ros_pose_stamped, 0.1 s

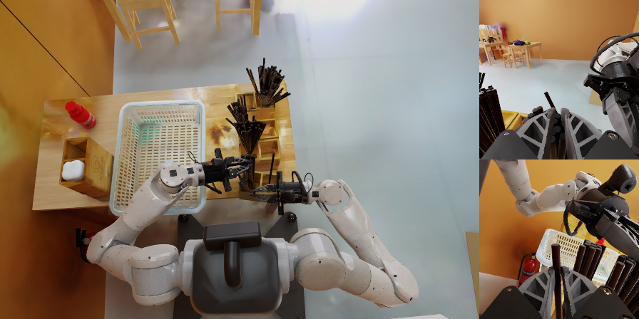R 223 -78 250, 10 98 -17, 93 -3 35, 7. L 315 -61 296, 17 -95 -24, -98 -17 -1, 7. Camera 6 -20 1210, 34 -2 -94, -9 -100 -1
right_pose: {position: {x: 0.2230, y: -0.0783, z: 0.2500}, orientation: {x: -0.464, y: -0.609, z: -0.548, w: 0.338}}
right_gripper: {position: 0.0071}
left_pose: {position: {x: 0.3148, y: -0.0613, z: 0.2957}, orientation: {x: 0.603, y: -0.508, z: 0.472, w: 0.394}}
left_gripper: {position: 0.0075}

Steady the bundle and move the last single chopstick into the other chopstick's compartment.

right_pose: {position: {x: 0.2232, y: -0.0792, z: 0.2651}, orientation: {x: -0.467, y: -0.604, z: -0.547, w: 0.345}}
right_gripper: {position: 0.0000}
left_pose: {position: {x: 0.3148, y: -0.0603, z: 0.2911}, orientation: {x: 0.608, y: -0.509, z: 0.467, w: 0.392}}
left_gripper: {position: 0.0073}
